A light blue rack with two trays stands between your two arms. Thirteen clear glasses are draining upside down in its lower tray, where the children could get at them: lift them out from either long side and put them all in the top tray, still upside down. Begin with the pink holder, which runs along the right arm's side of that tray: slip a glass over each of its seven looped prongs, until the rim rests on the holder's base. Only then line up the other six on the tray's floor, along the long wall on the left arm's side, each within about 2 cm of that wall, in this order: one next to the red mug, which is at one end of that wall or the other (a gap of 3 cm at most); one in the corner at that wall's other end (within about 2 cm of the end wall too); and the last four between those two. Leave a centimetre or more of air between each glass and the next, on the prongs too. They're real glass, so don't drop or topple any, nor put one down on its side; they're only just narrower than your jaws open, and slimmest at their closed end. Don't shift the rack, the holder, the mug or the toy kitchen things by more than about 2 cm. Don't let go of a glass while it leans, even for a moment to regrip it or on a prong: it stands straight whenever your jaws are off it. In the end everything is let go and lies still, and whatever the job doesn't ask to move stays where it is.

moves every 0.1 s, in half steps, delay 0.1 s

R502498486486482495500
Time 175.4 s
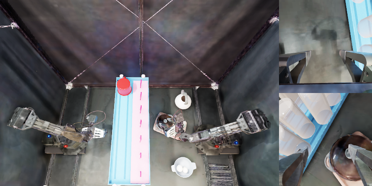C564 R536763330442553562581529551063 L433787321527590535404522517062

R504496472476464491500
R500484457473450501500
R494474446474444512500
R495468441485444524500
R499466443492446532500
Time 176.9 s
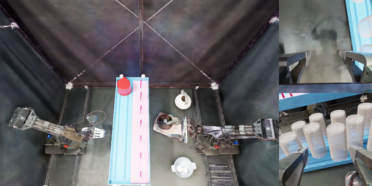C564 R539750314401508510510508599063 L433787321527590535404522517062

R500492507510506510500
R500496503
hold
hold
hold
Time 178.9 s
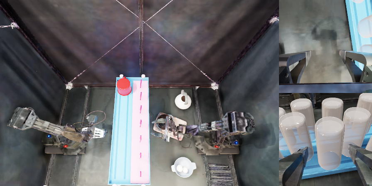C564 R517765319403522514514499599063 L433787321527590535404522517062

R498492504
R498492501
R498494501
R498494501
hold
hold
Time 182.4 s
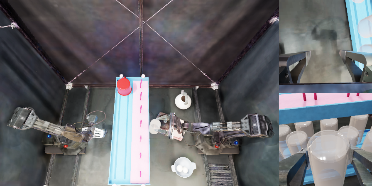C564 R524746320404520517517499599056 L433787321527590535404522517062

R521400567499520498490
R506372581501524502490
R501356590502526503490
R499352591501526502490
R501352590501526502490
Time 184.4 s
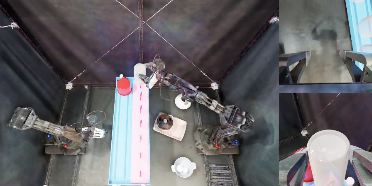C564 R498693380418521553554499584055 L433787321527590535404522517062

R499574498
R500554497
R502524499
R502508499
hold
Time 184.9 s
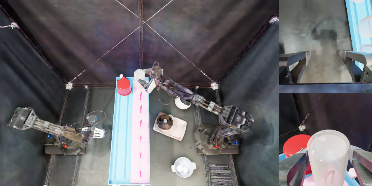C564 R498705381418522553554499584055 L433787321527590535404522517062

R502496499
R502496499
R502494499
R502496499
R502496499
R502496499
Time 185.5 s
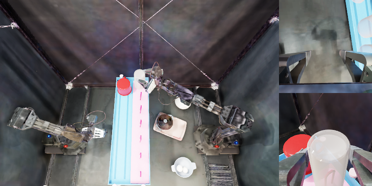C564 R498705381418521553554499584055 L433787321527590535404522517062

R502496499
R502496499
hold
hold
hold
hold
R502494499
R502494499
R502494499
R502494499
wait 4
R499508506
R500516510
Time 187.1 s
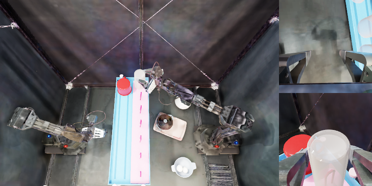C564 R498705380418521553554499584055 L433787321527590535404522517062

R499518508
R500520510
R499518506
R499522508
R498522507
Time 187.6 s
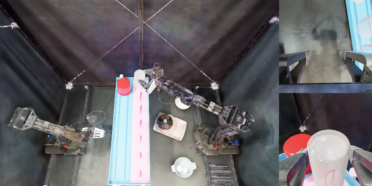C564 R498706380417520553553499584055 L433787321527590535404522517062

R499518506
R499518506
R498516507
R498514507
R498512507
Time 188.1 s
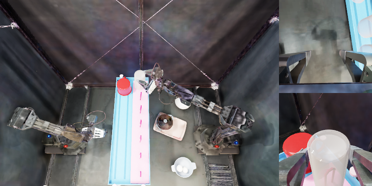C564 R498706380417520553553499584055 L433787321527590535404522517062

R498512507
R498512507
R496514505
R497510502
R498506501
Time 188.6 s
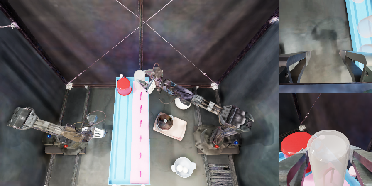C564 R498708381418520553554499584055 L433787321527590535404522517062

hold
hold
hold
hold
R500500500500500500514
R500500500500500500508
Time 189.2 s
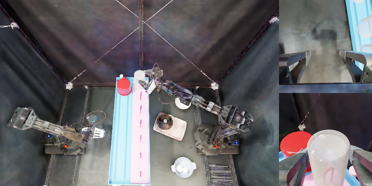C564 R498708381418521553554499584056 L433787321527590535404522517062

R500500500500500500506
hold
R500480500
R500460500
R508444497
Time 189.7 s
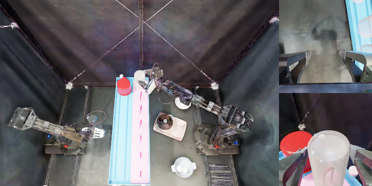C564 R498707381418521553554499584062 L433787321527590535404522517062

R516438488
R547452469
R572464450
R601490431
R615508420
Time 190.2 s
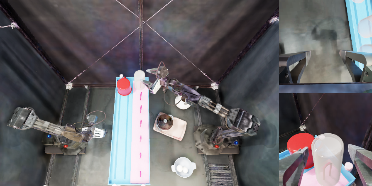C564 R509700375418521553554499584062 L433787321527590535404522517062

R596540424500496500500
R572566432
R537610439499492498500
R514638439499488498500
R497660444499484498500
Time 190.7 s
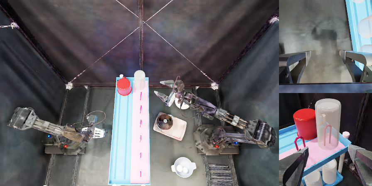C564 R524713362417520552553498585062 L433787321527590535404522517062

R493664448499482498500
R484672462500480497500
R477670470499480496500
R474650482498484497500
R474634492496486498500
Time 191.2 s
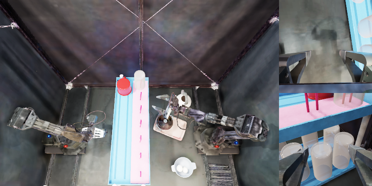C564 R520749354411519541541498591062 L433787321527590535404522517062

R479600499496490498500
R488574501498492497500
R496544498498494497500
R499524498
R500512497
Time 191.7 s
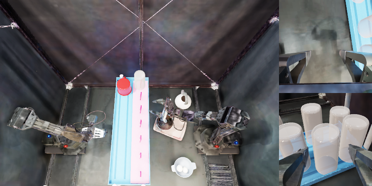C564 R517762355409520536536498593062 L433787321527590535404522517062

R502510499
R502510499
R502510499
R502508499
R500504497
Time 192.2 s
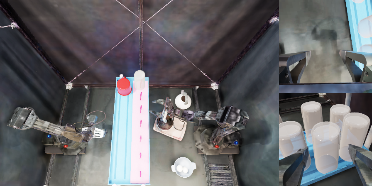C564 R517763355409520535536498593062 L433787321527590535404522517062

R500504497
R500504497
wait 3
R482506506
R463512511501498502500
R436504519502496503500
R421496522504494505500
R427494520505494504500
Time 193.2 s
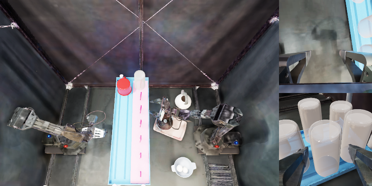C564 R510767358409522535535499594062 L433787321527590535404522517062

R435494517505496504500
R456502508
R472510503
R484500502
R488490501
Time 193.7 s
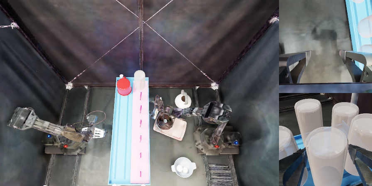C564 R503771360408522534534499594062 L433787321527590535404522517062

R488482501504498505479
R488482501504498505479
R491486502502498503485
R493486500502498503485
R499474498501498502485
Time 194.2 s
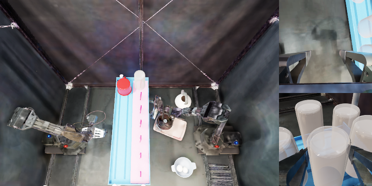C564 R502770360408521533533498594056 L433787321527590535404522517062

R505462496499500498490
R506430498
R504404499
R521416494
R537436489
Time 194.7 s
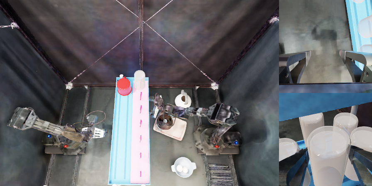C564 R503761359408523532533499594056 L433787321527590535404522517062

R573466477
R603486469
R602482472500506500490
R589470475500508500490
R558440481498510501490
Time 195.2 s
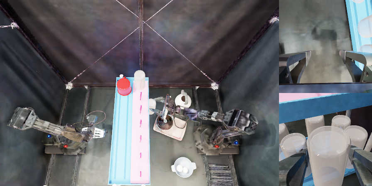C564 R520751353408521534534497594056 L433787321527590535404522517062

R535414486497512500490
R516382488499514498490
R506354491500514500490
R501334492500512503490
R501332494498510501490
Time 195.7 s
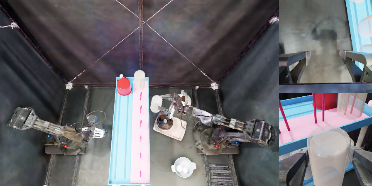C564 R524729351412521542542498591056 L433787321527590535404522517062

R501332494
R500334493
R491350494
R486364498
R460400510
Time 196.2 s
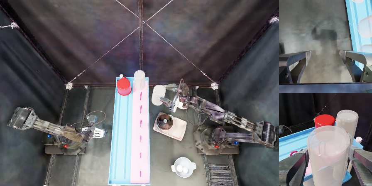C564 R524691350413521544545498589056 L433787321527590535404522517062

R437432523
R407466536499498498490
R387486544502496499490
R396506542
R414514536500498500490
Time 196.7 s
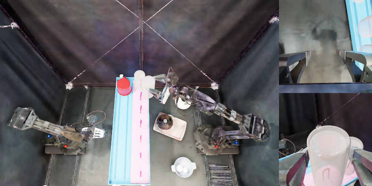C564 R508683356412522543544498590056 L433787321527590535404522517062

R445540524
R468564514500498503490
R488588507
R495604506
R499588506
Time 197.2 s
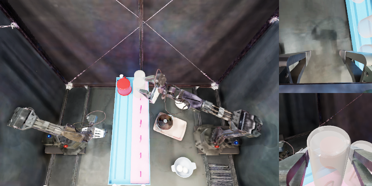C564 R498694359411520541542498591056 L433787321527590535404522517062

R501566504
R501538504
R502522506
R502514506
R502512506
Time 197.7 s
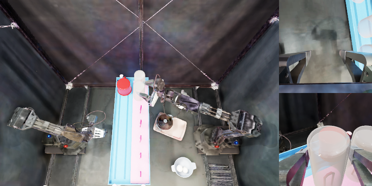C564 R498703359411520541542498591056 L433787321527590535404522517062

R501512504
R501510504
R501508504
R501506502
R501504502
hold
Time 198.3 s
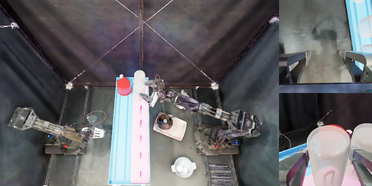C564 R498705359411521541542499591056 L433787321527590535404522517062

hold
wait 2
R504512502
R507520502
R507520502
R504516499
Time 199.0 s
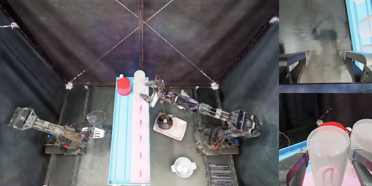C564 R499707360412521542542499591056 L433787321527590535404522517062

R503508500
R502506499
R502506499
R502506499
hold
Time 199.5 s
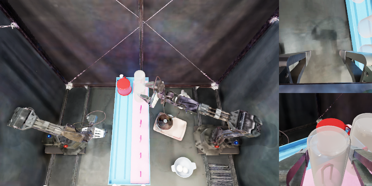C564 R499710360411520542542499591056 L433787321527590535404522517062

hold
hold
hold
hold
R502502499500500497514
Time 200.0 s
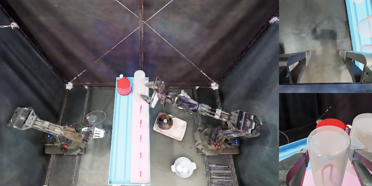C564 R499710360411520542542499591056 L433787321527590535404522517062

R502502499500500497507
R502502499499500498506
R500498500
R500480500
R500462500
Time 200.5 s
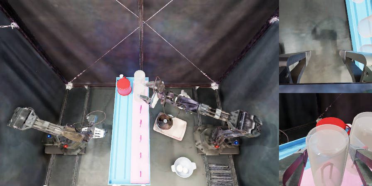C564 R499711360412522541542499591062 L433787321527590535404522517062

R504442499
R510432497
R535446483
R557464472
R583490454502498503500
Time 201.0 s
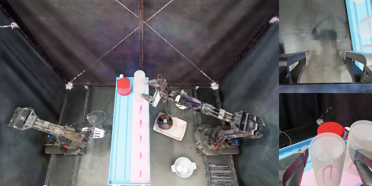C564 R504702357412522542542499591062 L433787321527590535404522517062

R598514440503496500500
R582534422503490500500
R558550408500482500500
R525574391499474498500
R506590380499468498500
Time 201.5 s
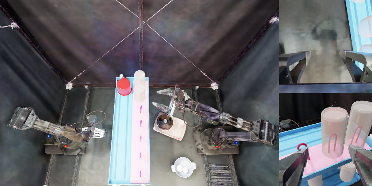C564 R520708343409521536537498593062 L433787321527590535404522517062

R497598371499464498500
R495600368499462498500
R496600370500462500500
R496602370500460500500
R496604370502460499500
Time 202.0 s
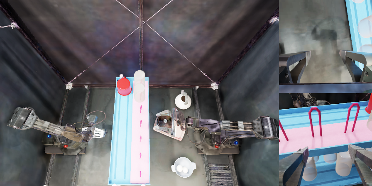C564 R521727316403520512512499599062 L433787321527590535404522517062

R497606368503458498500
R494612376502462496500
R489618387500466497500
R484614417499476496500
R481604442500484497500
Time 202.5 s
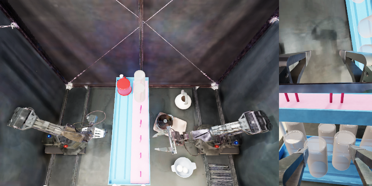C564 R519750291403520486485498599062 L433787321527590535404522517062

R483580468500492497500
R487560480
R494536489
R500518493
R501510492
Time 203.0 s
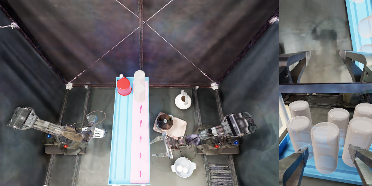C564 R515762286404520482481499598062 L433787321527590535404522517062

R501510492
R501508492
R501508492
R501508494
R502504496
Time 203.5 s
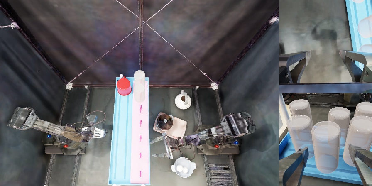C564 R515763285404521481481499598062 L433787321527590535404522517062

hold
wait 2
R480504497
R458508494500502503500
R431504489
R419496484
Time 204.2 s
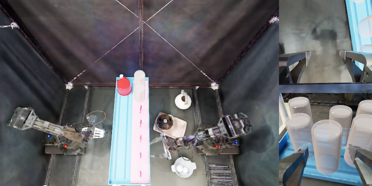C564 R512765284404522481481498598062 L433787321527590535404522517062

R426496486
R436500489
R458508494
R478516497
R487508500
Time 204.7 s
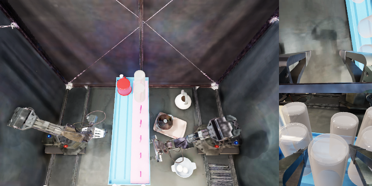C564 R500768282404522482481498598062 L433787321527590535404522517062

R490498500
R492492499499500506479
R493490500499500506479
R494490502498500504485
R494490502500500503485
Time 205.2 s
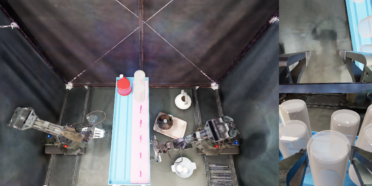C564 R499769281404521481481498598056 L433787321527590535404522517062

R500478503500500500485
R504466505
R511442504
R515422506
R543432513
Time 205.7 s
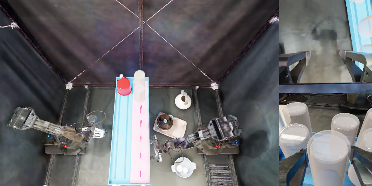C564 R500763281404522481480498598056 L433787321527590535404522517062

R569450518
R600460522
R617462524
R605450515499500498490
R584440504499498498490
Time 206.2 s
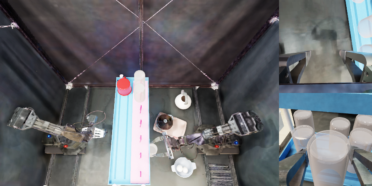C564 R519752285404521481480498598056 L433787321527590535404522517062

R552412485500494500490
R530392470502490499490
R510366457500488500490
R501348452498486501490
R498340451498486501490
